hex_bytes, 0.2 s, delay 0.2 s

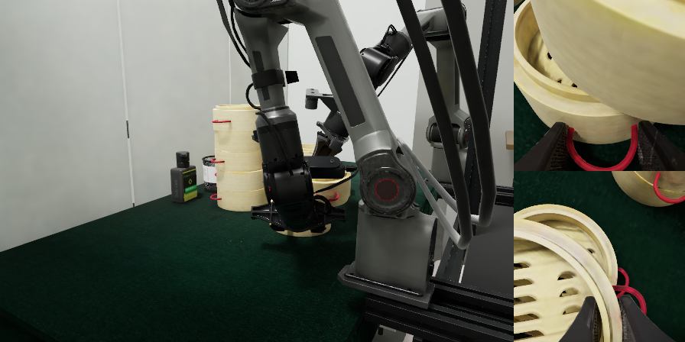R 127 160 792, -43 89 18, 12 -14 98, 14. L 81 257 683, 13 56 82, 99 -1 -15, 43. Camera 289, 0 22 98, 100 0 0

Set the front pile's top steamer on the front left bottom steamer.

82E81E8717FF832807FFF800800800800800800FFF
